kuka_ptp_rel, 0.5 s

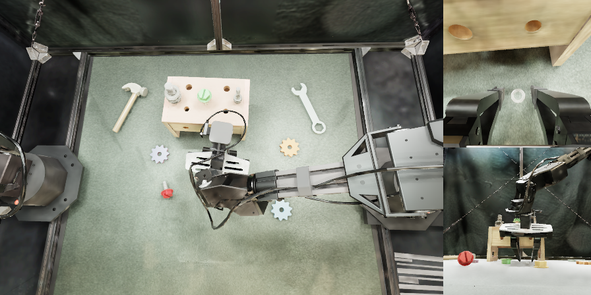R joints 4 35 1 -42 67 125, 94 -12 16, 59 -4 -81, -12 -99 -4, 31. L joints -7 -50 34 3 96 -5, 0 335 260, -1 -20 -98, 100 -1 -1, 49. Camera -58 -45 645, 25 5 -97, 2 -100 -5

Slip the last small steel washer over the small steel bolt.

R: PTP_REL {A1 0.12, A2 0.03, A3 -0.08, A4 0.08, A5 0.14, A6 0.05}
R: GRIP(31.4)
L: GRIP(49.4)
